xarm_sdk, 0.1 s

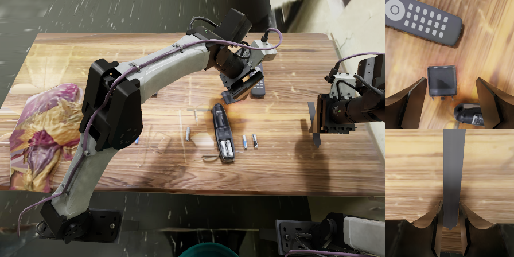R 285 -330 56, 40 7 -91, 3 -100 -7, 21. L 419 -115 62, 18 -63 -75, -94 -33 5, 71. Camera 8 0 594, 44 5 -90, 6 -100 -2
right.set_servo_cartesian([285.4, -330.2, 56.1, -175.8, -23.9, -0.1])
right.set_gripper_position(208)
left.set_servo_cartesian([418.8, -115.0, 62.3, 176.3, -41.0, -68.1])
left.set_gripper_position(693)

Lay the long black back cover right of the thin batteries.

right.set_servo_cartesian([263.9, -339.9, 18.9, -179.3, -19.7, 1.6])
right.set_gripper_position(0)
left.set_servo_cartesian([434.6, -114.5, 43.7, 182.1, -41.8, -69.9])
left.set_gripper_position(701)
